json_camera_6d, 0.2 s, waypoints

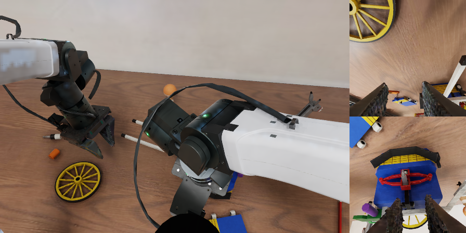R 65 120 494, 16 33 93, -90 -33 27, 23. L -170 75 556, 30 74 60, 47 -66 58, 36. Camera 567, 3 -70 -71
{"right": {"position": [0.065, 0.120, 0.494], "rotation": [-0.396, 0.886, -0.241, -0.904, -0.330, 0.272], "gripper": 0.023}, "left": {"position": [-0.170, 0.075, 0.556], "rotation": [-0.827, -0.109, 0.552, 0.474, -0.665, 0.578], "gripper": 0.036}}

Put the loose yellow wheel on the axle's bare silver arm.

{"right": {"position": [0.067, 0.122, 0.495], "rotation": [-0.391, 0.888, -0.241, -0.905, -0.324, 0.275], "gripper": 0.023}, "left": {"position": [-0.215, 0.094, 0.559], "rotation": [-0.834, -0.172, 0.524, 0.503, -0.627, 0.595], "gripper": 0.037}}
